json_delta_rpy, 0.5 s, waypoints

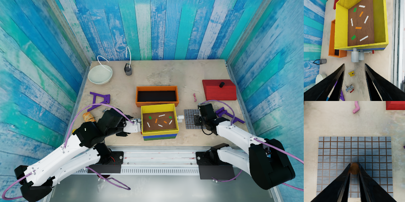R 238 -255 22, 51 0 -86, 0 -100 0, 16. L 154 146 170, 48 -47 -74, -86 -8 -51, 45. Camera -108 22 852, 49 3 -87, 1 -100 -2

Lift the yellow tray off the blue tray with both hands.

{"right": {"position": {"x": -13.5, "y": -1.1, "z": 20.1}, "rotation": {"roll": -0.1, "pitch": 0.8, "yaw": 0.0}, "grip": 0.49}, "left": {"position": {"x": 1.8, "y": -1.3, "z": -3.6}, "rotation": {"roll": 0.6, "pitch": 0.6, "yaw": 0.0}, "grip": 0.48}}
